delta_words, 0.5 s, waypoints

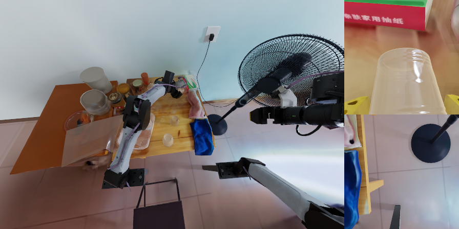R 406 359 190, -2 89 45, 100 -1 7, 94. L 70 596 522, 57 69 45, 49 15 -86, 58. Camera 638, 3 89 46, 100 -3 0

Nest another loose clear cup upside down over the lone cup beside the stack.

R right 0 open 1 L left 2 up 14 away 1 tipaway 1 close 4
